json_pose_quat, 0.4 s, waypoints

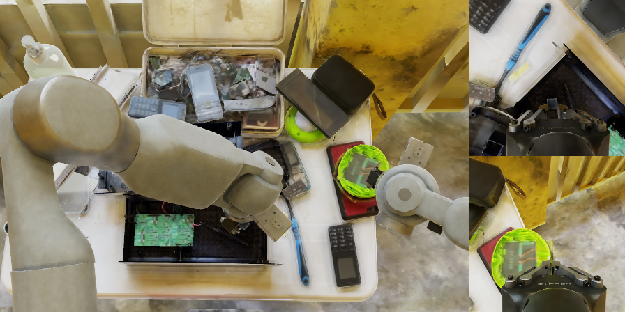R 393 -278 27, 30 -16 -94, -47 -88 0, 2. L 327 12 19, -1 1 -100, -67 75 1, 16. Camera 89 40 1244, 29 -1 -96, -4 -100 0
{"right": {"position": [0.393, -0.278, 0.027], "rotation": [0.041, 0.956, -0.237, 0.167], "gripper": 0.002}, "left": {"position": [0.327, 0.012, 0.019], "rotation": [0.002, 0.356, -0.934, -0.005], "gripper": 0.016}}

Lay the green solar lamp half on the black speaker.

{"right": {"position": [0.392, -0.278, 0.026], "rotation": [0.042, 0.956, -0.236, 0.167], "gripper": 0.000}, "left": {"position": [0.327, 0.011, 0.016], "rotation": [0.002, 0.356, -0.934, -0.004], "gripper": 0.000}}
